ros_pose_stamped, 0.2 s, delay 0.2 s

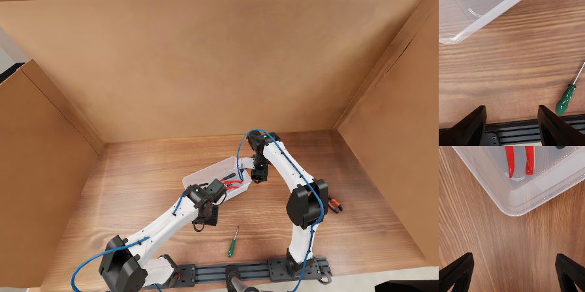R 356 -149 162, 0 0 -100, 99 -17 0, 71. L 174 92 141, 4 1 -100, -15 -99 -1, 47. Camera -48 27 900, 63 -1 -78, -5 -100 -3
right_pose: {position: {x: 0.3565, y: -0.1490, z: 0.1618}, orientation: {x: -0.764, y: -0.645, z: 0.000, w: 0.000}}
right_gripper: {position: 0.0714}
left_pose: {position: {x: 0.1744, y: 0.0923, z: 0.1405}, orientation: {x: -0.997, y: 0.075, z: -0.019, w: 0.004}}
left_gripper: {position: 0.0468}

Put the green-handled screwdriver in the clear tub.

right_pose: {position: {x: 0.3390, y: -0.2190, z: 0.1478}, orientation: {x: -0.824, y: -0.566, z: 0.007, w: 0.005}}
right_gripper: {position: 0.0727}
left_pose: {position: {x: 0.1307, y: 0.0500, z: 0.1088}, orientation: {x: -0.991, y: 0.135, z: -0.009, w: 0.008}}
left_gripper: {position: 0.0477}
